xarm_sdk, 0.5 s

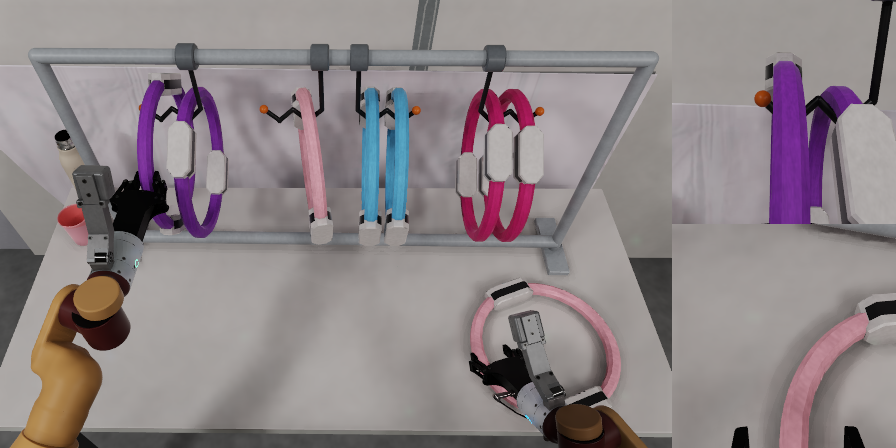R 421 -278 76, 76 19 -62, 24 -97 0, 56. L 624 303 346, 100 -4 -8, -4 -100 -1, 22. Camera 1 1 1008, 62 -1 -79, -2 -100 -1
right.set_servo_cartesian([420.6, -278.5, 76.3, -180.0, -51.8, 13.7])
right.set_gripper_position(673)
left.set_servo_cartesian([623.9, 303.3, 345.6, -175.2, -85.5, -7.3])
left.set_gripper_position(265)

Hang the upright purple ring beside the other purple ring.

right.set_servo_cartesian([422.6, -277.5, 76.3, -179.8, -51.9, 13.4])
right.set_gripper_position(679)
left.set_servo_cartesian([623.9, 298.5, 320.4, -178.9, -85.3, -3.7])
left.set_gripper_position(0)
